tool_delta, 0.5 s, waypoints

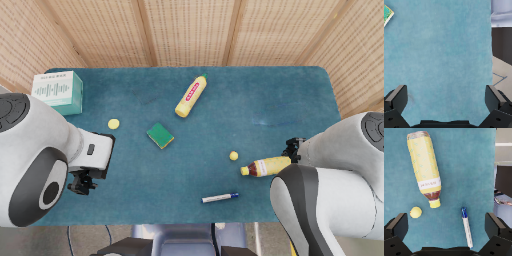R 267 592 96, 1 100 1, -4 1 -100, 85. L -251 575 101, -2 100 -4, -10 -5 -99, 85. Camera 876, 0 94 35, 100 0 0

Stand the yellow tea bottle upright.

R547441651501513476500
